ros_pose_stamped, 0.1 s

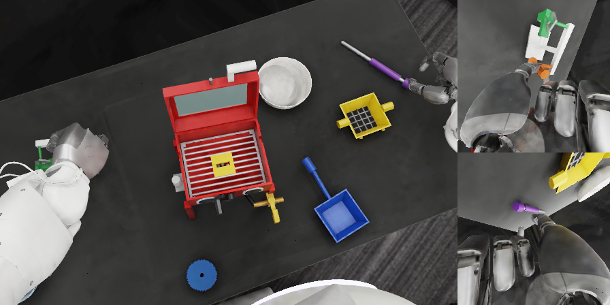R 512 -516 59, 52 22 -82, -46 89 -5, 31, tips -51 -75 198, -46 -110 198, -24 -75 100, -4 -78 94, 14 -85 84. L 585 221 113, 45 31 -84, 73 -67 14, 18, tips -43 83 195, -44 111 195, -22 76 100, -2 78 94, 15 87 84. Camera 225 53 964, 29 -11 -95, -37 -93 0
right_pose: {position: {x: 0.5125, y: -0.5162, z: 0.0591}, orientation: {x: -0.231, y: 0.927, z: 0.048, w: 0.292}}
right_gripper: {position: 0.0306}
right_thumb: {thumb_x: -0.0514, thumb_y: -0.0749, thumb_z: 0.1984}
right_index: {index_x: -0.0465, index_y: -0.1104, index_z: 0.1976}
right_middle: {middle_x: -0.0243, middle_y: -0.0755, middle_z: 0.0998}
right_ring: {ring_x: -0.0043, ring_y: -0.0779, ring_z: 0.0937}
right_little: {little_x: 0.0143, little_y: -0.0853, little_z: 0.0840}
left_pose: {position: {x: 0.5847, y: 0.2212, z: 0.1129}, orientation: {x: -0.871, y: -0.402, z: -0.279, w: 0.047}}
left_gripper: {position: 0.0184}
left_thumb: {thumb_x: -0.0433, thumb_y: 0.0831, thumb_z: 0.1949}
left_index: {index_x: -0.0439, index_y: 0.1108, index_z: 0.1954}
left_middle: {middle_x: -0.0222, middle_y: 0.0761, middle_z: 0.0999}
left_ring: {ring_x: -0.0023, ring_y: 0.0782, ring_z: 0.0939}
left_little: {little_x: 0.0147, little_y: 0.0872, little_z: 0.0841}

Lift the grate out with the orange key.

right_pose: {position: {x: 0.5126, y: -0.5164, z: 0.0593}, orientation: {x: -0.231, y: 0.927, z: 0.047, w: 0.293}}
right_gripper: {position: 0.0322}
right_index: {index_x: -0.0464, index_y: -0.1102, index_z: 0.1976}
left_pose: {position: {x: 0.5847, y: 0.2210, z: 0.1175}, orientation: {x: -0.871, y: -0.403, z: -0.279, w: 0.046}}
left_gripper: {position: 0.0039}
